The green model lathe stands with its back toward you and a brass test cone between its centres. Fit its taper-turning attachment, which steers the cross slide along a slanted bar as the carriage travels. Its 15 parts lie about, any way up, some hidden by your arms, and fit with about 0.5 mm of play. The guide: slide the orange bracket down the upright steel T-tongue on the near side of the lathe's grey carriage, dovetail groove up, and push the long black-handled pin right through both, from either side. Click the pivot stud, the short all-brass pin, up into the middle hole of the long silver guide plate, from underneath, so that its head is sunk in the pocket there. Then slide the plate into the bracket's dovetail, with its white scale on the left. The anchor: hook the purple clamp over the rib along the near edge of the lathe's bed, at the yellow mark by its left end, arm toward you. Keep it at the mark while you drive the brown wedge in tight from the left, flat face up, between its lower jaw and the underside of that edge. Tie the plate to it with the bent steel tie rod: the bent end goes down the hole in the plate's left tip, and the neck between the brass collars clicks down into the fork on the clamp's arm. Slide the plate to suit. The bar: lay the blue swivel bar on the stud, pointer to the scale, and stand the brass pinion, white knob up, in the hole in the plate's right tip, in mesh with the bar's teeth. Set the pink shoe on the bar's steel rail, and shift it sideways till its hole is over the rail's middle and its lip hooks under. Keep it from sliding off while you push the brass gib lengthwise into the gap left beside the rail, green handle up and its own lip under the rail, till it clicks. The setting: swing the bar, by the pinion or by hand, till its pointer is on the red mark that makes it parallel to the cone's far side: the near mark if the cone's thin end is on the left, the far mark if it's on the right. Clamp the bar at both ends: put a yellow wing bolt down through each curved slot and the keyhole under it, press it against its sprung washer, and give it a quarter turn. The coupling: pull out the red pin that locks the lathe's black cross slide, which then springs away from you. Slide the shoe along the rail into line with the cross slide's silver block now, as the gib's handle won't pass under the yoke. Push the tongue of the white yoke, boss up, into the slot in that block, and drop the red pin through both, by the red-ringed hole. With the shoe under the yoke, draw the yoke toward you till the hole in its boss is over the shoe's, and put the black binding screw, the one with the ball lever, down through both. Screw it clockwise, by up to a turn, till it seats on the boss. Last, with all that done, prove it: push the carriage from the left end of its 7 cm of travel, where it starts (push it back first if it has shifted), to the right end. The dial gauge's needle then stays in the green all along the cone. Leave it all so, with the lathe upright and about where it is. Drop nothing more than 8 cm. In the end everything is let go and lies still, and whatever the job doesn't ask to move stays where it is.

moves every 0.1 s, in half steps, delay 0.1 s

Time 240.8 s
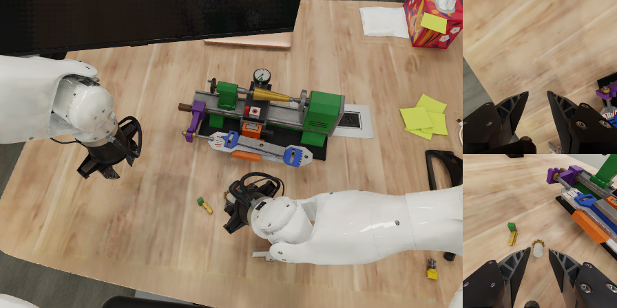C562 R502693320463577552570487570033e590599278 L441668328501600499561500579035e402553283

R494516501
R496514500
R496516500
R496516500
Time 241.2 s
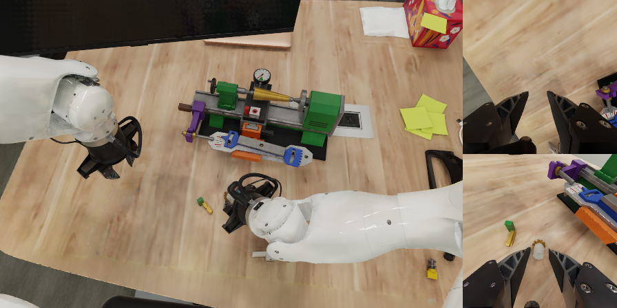C562 R501697321463577552570487570033e588601279 L441668328501600499561500579035e402553283

R498512498
R498508500
R498508500
R498506500500498500468
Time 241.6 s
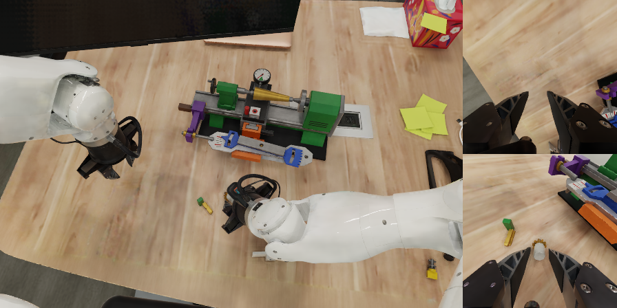C562 R501699322463577551570487570033e587602279 L441668328501600499561500579035e402553283

R498504498500498500468e503508496
R500502498500500500482e503508496
R502502498500500500483
R504502500500500500483
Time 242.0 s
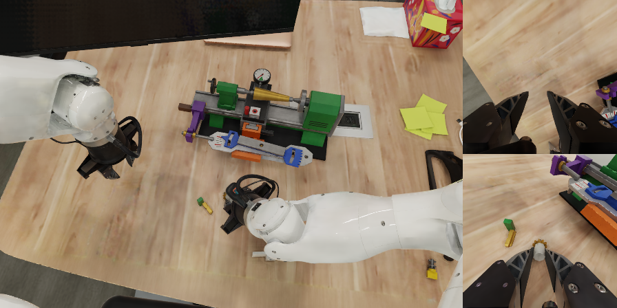C562 R500699322462577551570487571019e587603279 L441668328501600499561500579035e402553283

R504502500
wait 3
R502490498 L510504499500502500500
R502478498 L520508496
R507448507498500498490 L547518490500506500500
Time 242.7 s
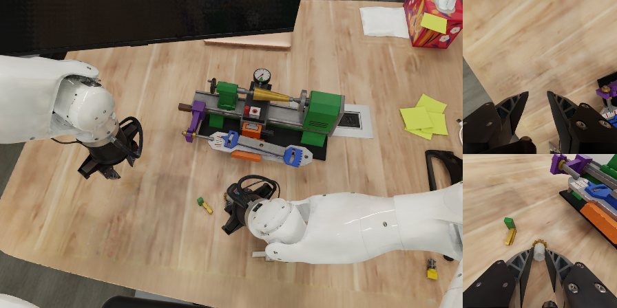C562 R501698321462578551569488571019e588602278 L442668327501600499562500579035e403553284

R512426515497498494490 L569526486500510498500
R538412534490492485490 L594536480498516498500
R564412545481488476490 L608542477498520500500
R582410564478486468490e509412493 L610544476498522500500
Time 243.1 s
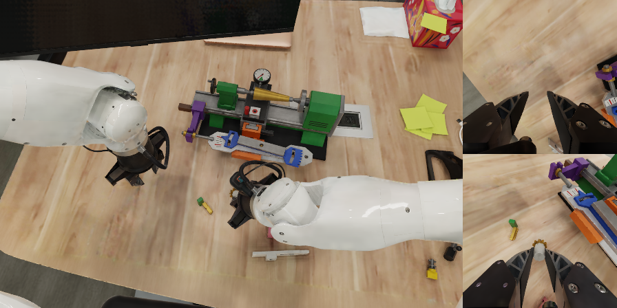C562 R507687321467586540565489576019e591592277 L457673325501600499568500573035e411555291

R587416566476484465490e487414506 L606542477498520500500e567540552
R587428566475484463490 L587534483500514500500e553540540
R583434566475482461490 L573528485500510498500
R580442565473480461490 L549520492
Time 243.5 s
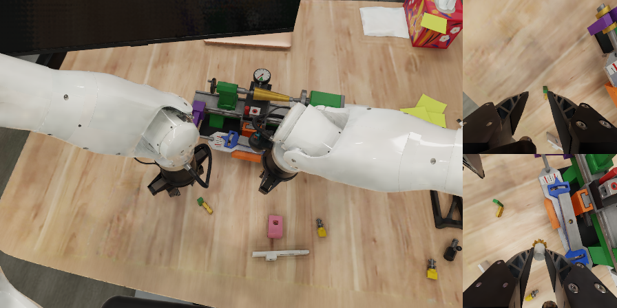C562 R526675329488598515552493585019e588576279 L476681321501600499576500565035e424561300

R580446563473480459490e378408543 L532512494
R582460560473480459490e360426545 L514506498
R577462567477478461490 L508502501
R548494548484484472490 L504500503
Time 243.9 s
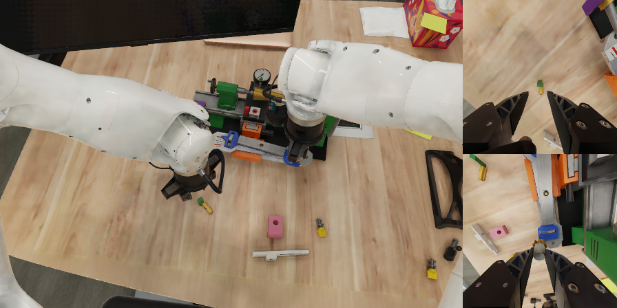C562 R544668339513599491540503592019e569563287 L481683320501600498577500563035e428563303

R522524532492490483490 L502500502
R503536506495494495490
R496530500
R492516499
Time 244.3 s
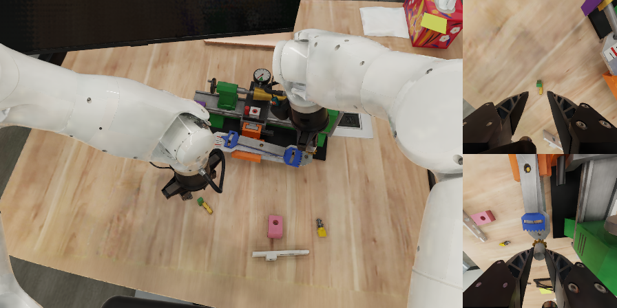C562 R550671344524596487535504594019e557566291 L481683320501600499577500563035e428563303

R494506501e488500503
R494500503e488496501
R497496504
R495496505
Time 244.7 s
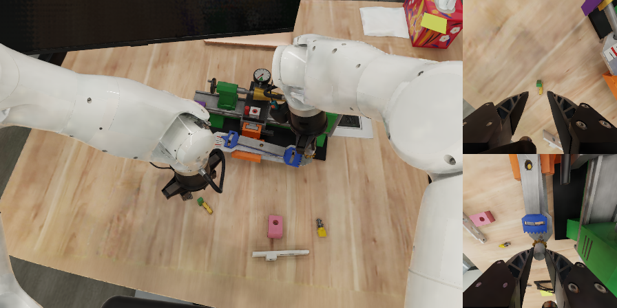C562 R550673343524596486535504593019e557567292 L481683320501600499577500564035e428563303

R495496505
R496496502
hold
hold
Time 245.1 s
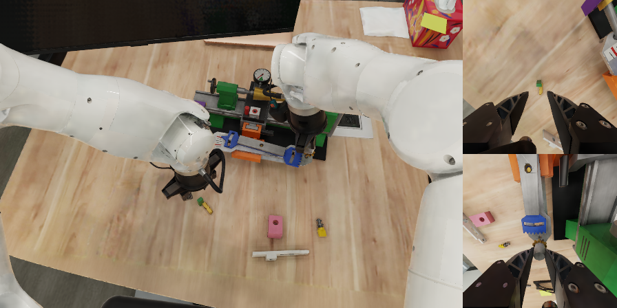C562 R550672344524596487535504594019e556567292 L481683320501600499577500564035e428563303

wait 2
R498506500500502500490
R498512500498504500490
R500512500
R502516498
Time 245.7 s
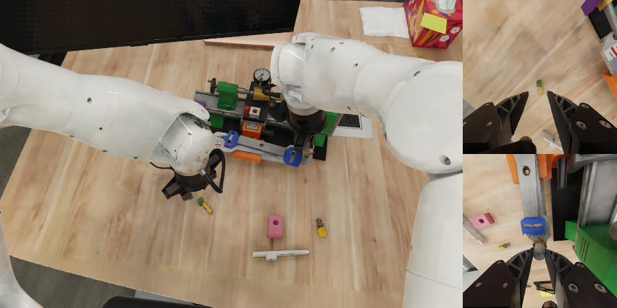C562 R549673344524596487536504593019e556568292 L481683320501600499577500564035e428563303

R502518498500502500490
R501514496
R501512496e486502504
R501516496e484504504
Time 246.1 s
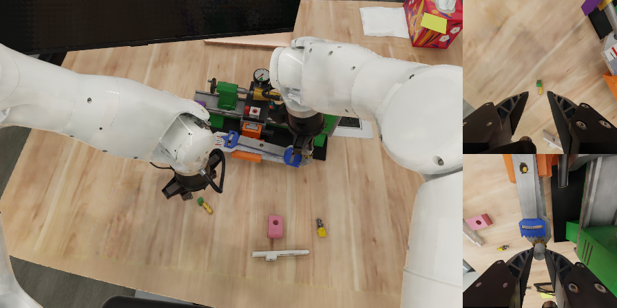C562 R549675344523596487537504593019e555569293 L481683320501600499577500564035e428563303

R500510500
R500510502
R500516500
R500514498
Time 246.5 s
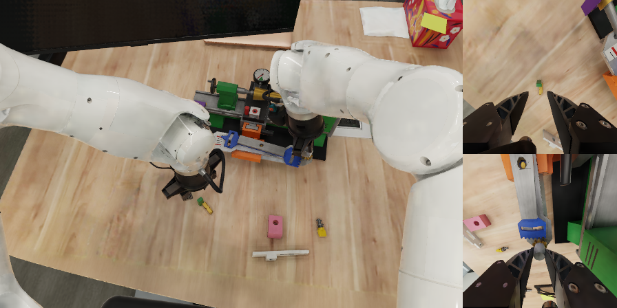C562 R549677344524596487537504593019e554570293 L481683320501600499577500564035e428563303

R500508498
hold
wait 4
R500500500500502500514
R500500500500502500508
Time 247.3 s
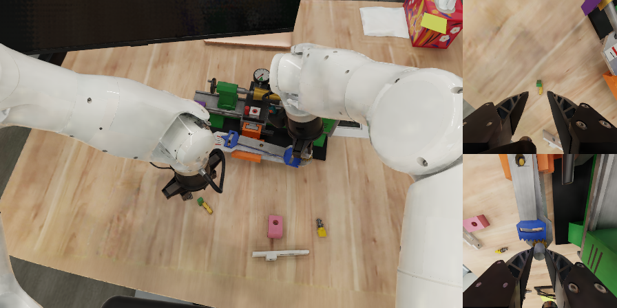C562 R549679344524596486537504593019e554571293 L481683320501600499577500564035e428563303

R500500500500500500505
hold
hold
hold
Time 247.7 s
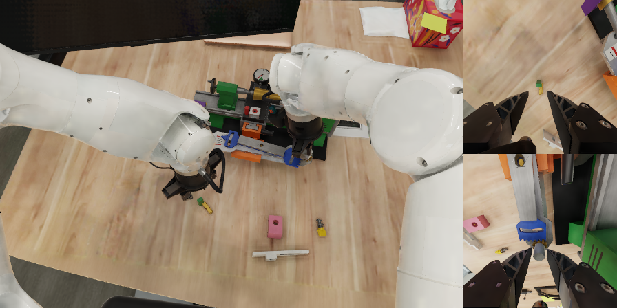C562 R549679344523596486537504593026e554570293 L481683320501600499577500564035e428563303

hold
R498492502
R496484502
R493464507
R489452507
R491456509
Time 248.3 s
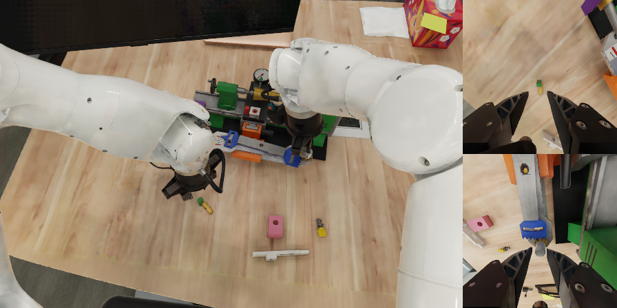C562 R548675344523596486537505593026e553569293 L481683320501600499577500564035e428563303

R493466509
R497480504
R499490504
hold
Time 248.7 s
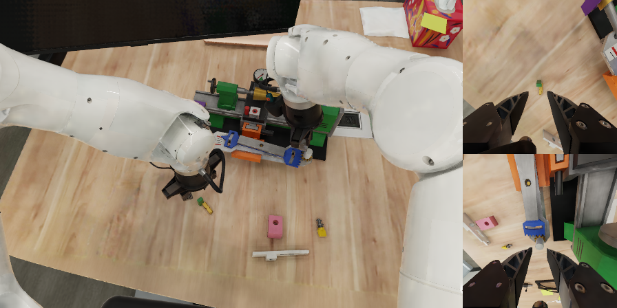C562 R547669345523596486537504593026e552565292 L481683320501600499577500564035e428563303

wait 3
R499496492500500504508
R496494484501498508508
R494494468503498522512
R490496455506496534508
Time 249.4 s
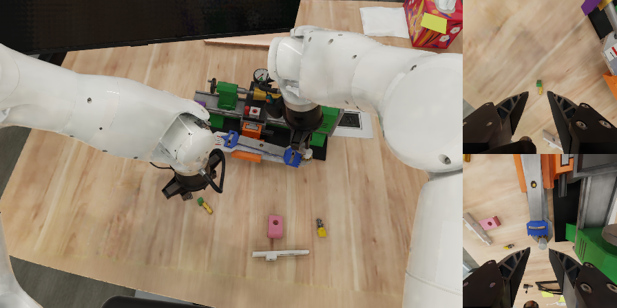C562 R545669343519597487535505593035e556563290 L481683320501600499577500564035e428563303

R490502439508496545512
R487508429508496551509
R489516425507496556513
R485522423507496558508
